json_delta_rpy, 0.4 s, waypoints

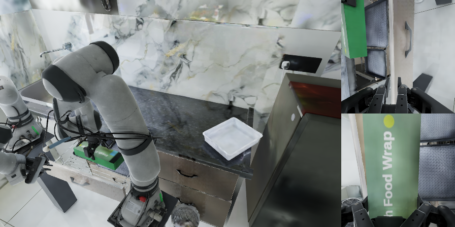R 78 -81 50, -3 -3 -100, 100 7 -3, 86. L -117 87 50, 57 8 -82, -81 -11 -57, 20. Camera -370 -802 896, 70 39 -60, 48 -87 -1

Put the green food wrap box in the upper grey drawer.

{"right": {"position": {"x": -12.9, "y": 40.3, "z": -46.1}, "rotation": {"roll": 1.7, "pitch": 0.2, "yaw": 3.6}, "grip": 0.52}, "left": {"position": {"x": 0.0, "y": -0.1, "z": 0.0}}}
